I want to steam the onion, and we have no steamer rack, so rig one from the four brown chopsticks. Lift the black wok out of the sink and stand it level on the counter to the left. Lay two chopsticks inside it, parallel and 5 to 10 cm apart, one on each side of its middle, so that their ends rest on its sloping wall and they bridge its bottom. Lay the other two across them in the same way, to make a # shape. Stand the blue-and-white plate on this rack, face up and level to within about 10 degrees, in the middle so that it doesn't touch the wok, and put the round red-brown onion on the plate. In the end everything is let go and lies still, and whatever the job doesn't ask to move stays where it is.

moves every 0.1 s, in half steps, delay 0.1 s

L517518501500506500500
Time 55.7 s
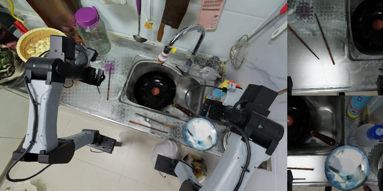C569 R572629289518589543595496469098 L441629328521588542594494466098

L535536503500512500500
L569568504503524501500
L594588503504534501500
L607608498503538501500
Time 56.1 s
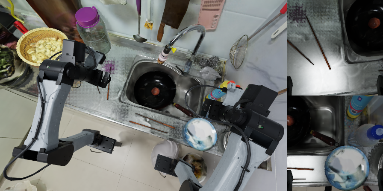C569 R572629289518589543595496469098 L449637330526588541590494456098

L611616499501538502500
L614620500501540502495
L615624504501540504495
L615632504497540505500
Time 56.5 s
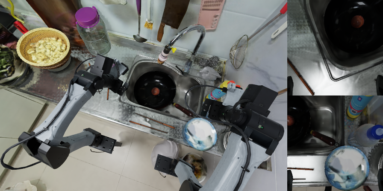C569 R572629289518589543595496469098 L470656332536586536576495435095

L614636502498542507500
L613634504500542506500
L614634506499544504500
L603624512499538504500
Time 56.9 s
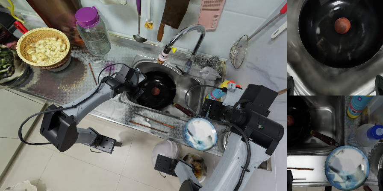C569 R572629289518589543595496469098 L490678335542586529560498420094

L594614517497532503500
L586602537498522501500
L590586563501512497500
L597576582504508494500
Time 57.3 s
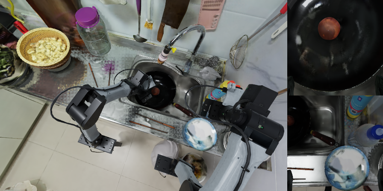C569 R572629289518589543595496469098 L504701339542588520548497412094

L598576585504506494500
L592574579504504494500
L586570575504504494500
L570548559504504494500
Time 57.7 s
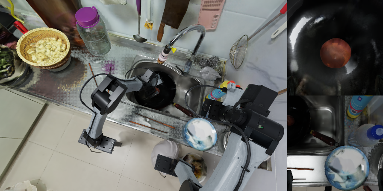C569 R572629289518589543595496469098 L516717352542589520547497412094

L558532548504502494500
L542510530504502494500
L532498519504502494500
L522494510503502495500
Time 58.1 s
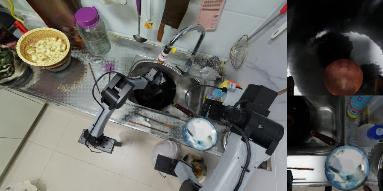C569 R572629289518589543595496469098 L522724358543588520547498412094

L522492510503502495500
L522492510503502495500
L522492510503502495500
L516496505
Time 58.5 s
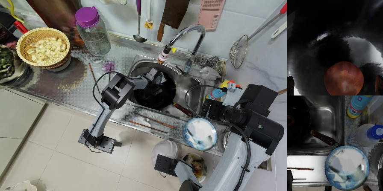C569 R572629289518589543595496469098 L523724359543588521546498411094

L509500501
L504502499
hold
hold
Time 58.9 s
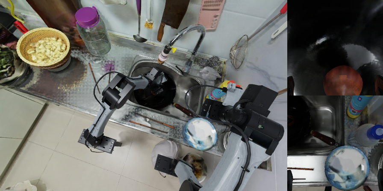C569 R572629289518589543595496469098 L524724359544587521546498411094

hold
hold
L499516496499500503495
L495534491496500506495
L487558481491500509500
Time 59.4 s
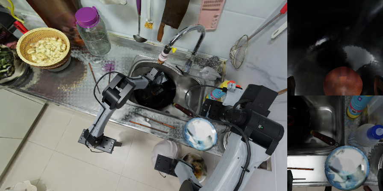C569 R572629289518589543595496469098 L525724359545587520546497411091

L482574477487500513500
L482566477489500510500
L483554480491498509500
L487534485494498506500
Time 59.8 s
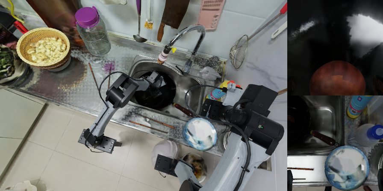C569 R572629289518589543595496469098 L523735355540590515545495411090

L490524489496498506500
L492514494497498503495
L492508496497498503495
L493504498499498503493
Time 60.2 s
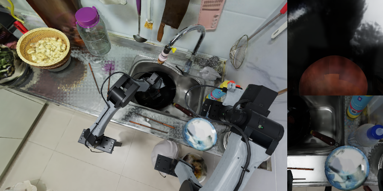C569 R572629289518589543595496469098 L522739354538591513545493411086

L496502499499498503493
L496502499499498503493
L495504497499498503493
L493504498499498503493
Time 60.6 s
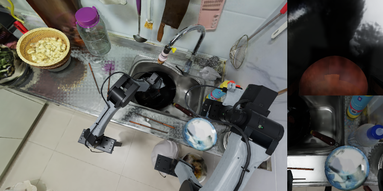C569 R572629289518589543595496469098 L522739354538591513546493411076

L495504497499500503493
L495504497499500503493
L496502501501500502493
L499500503500500500493
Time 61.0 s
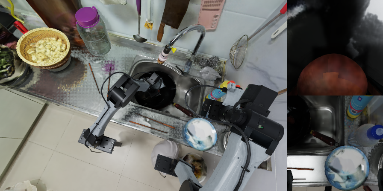C569 R572629289518589543595496469098 L521739353538592512546493411066

L498500501500500500493
L498500501500500500495
L498500501500500500495
L505478509505500496506
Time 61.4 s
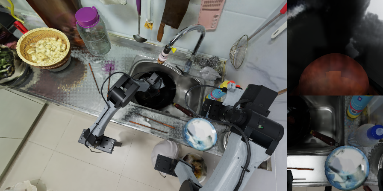C569 R572629289518589543595496469098 L521739354538592512546493411064

L512454517508500493500
L518438522509500491500
L522422528513500489500
L522424528513500489500
L522424528513500489500
L521430527513500489500
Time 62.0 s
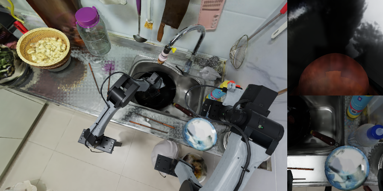C569 R572629289518589543595496469098 L521738354538592513546493411064

L519436525511500490500
L518436523511500490500
L518436523511500490500
L518444522510500492500
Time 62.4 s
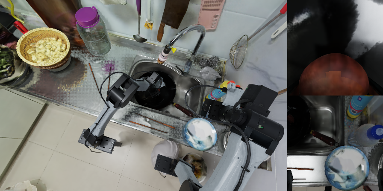C569 R572629289518589543595496469098 L522735355539591514546494411064

L511464513506500494500
L504488505
hold
hold
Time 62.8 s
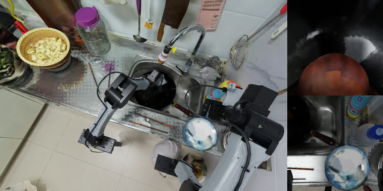C569 R572629289518589543595496469098 L524729357542589517546496411064

hold
L490486489
L477470476
L455440454
L441420437
L432408428
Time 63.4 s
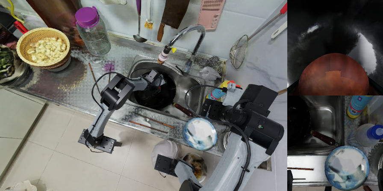C569 R572629289518589543595496469098 L521722353542589518546496411064

L429408425
L427420425
L425430428495500504500
L427448453496498506500
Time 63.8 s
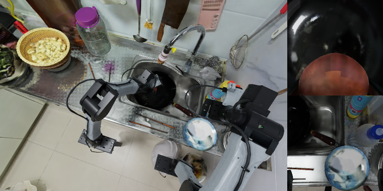C569 R572629289518589543595496469098 L511703342544588519545497411064

L427462478496494506500
L411474530495486510500
L392482561492480513500
L384478595494474515500
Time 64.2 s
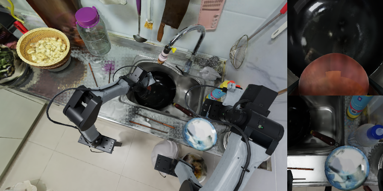C569 R572629289518589543595496469098 L499693340540589520551497414064

L394462624501474510500
L395468634500472513500
L389492630495472516500
L387510624491472518500
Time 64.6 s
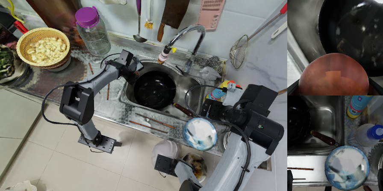C569 R572629289518589543595496469098 L480684360533591527565499424064

L389514623491472518500
L404522610492476515500
L418530597494480513500
L444558559489488510500
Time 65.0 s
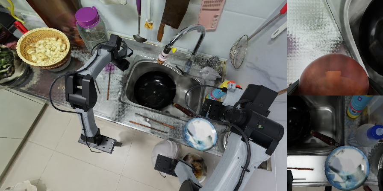C569 R572629289518589543595496469098 L464681379522593529577502436064

L462580532484492509500
L477592506480498509500
L484592495479500507500
L485576494483500506500
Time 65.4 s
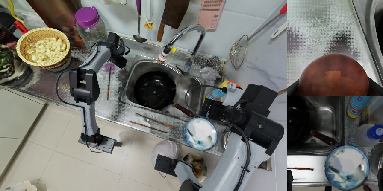C569 R572629289518589543595496469098 L459688385518595526579502439064

L485564494485498505500
L486550496489498506500
L487544498489498506500
L487540498491498503500
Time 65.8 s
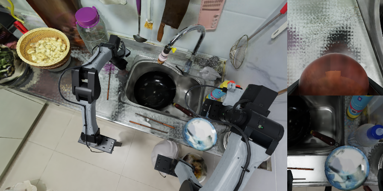C569 R572629289518589543595496469098 L459692384517596523579500438064

L487540498491500503500
L487538498491500503500
L487538498491498503500
L488534496492498503500
L492518496
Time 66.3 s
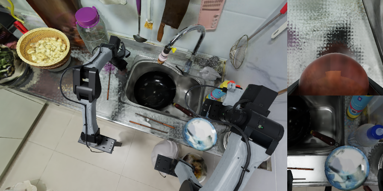C569 R572629289518589543595496469098 L458696384517597520579499439064

L497504499
hold
hold
L499502498498500501522
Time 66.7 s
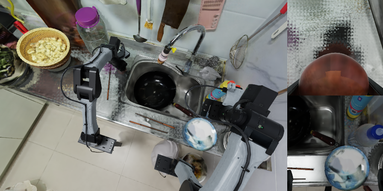C569 R572629289518589543595496469098 L458697384516597519579499439064

L499502498498500501522
L500502500500500500512
hold
hold
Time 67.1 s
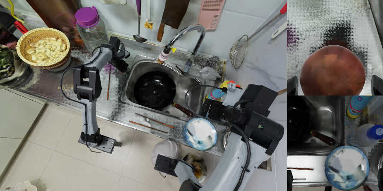C569 R572629289518589543595496469098 L458697384516597519579499439085

hold
L499478503504500501500
L500454506510500499500
L499426509516498497500
L497396509520496496500
L472388499523482492492
L451392491522466489492
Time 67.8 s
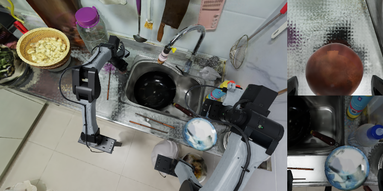C569 R572629289518589543595496469098 L457692384516596522580500440083

L417424471520444485484
L395462451515428482488
L384492437513418481483
L382500436515412480488
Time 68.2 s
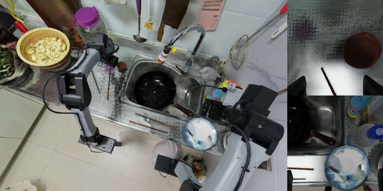C569 R572629289518589543595496469098 L443681382515591539593501462063

L384506435517412482482
L383510434518410484488
L392518435519416487485
L399524439518422490490
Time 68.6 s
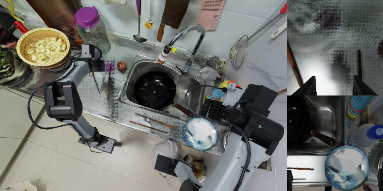C569 R572629289518589543595496469098 L424684373501585553600496505041

L426528449512440492492
L446526457509454495500
L473514469505472496500
L488502477503482497500
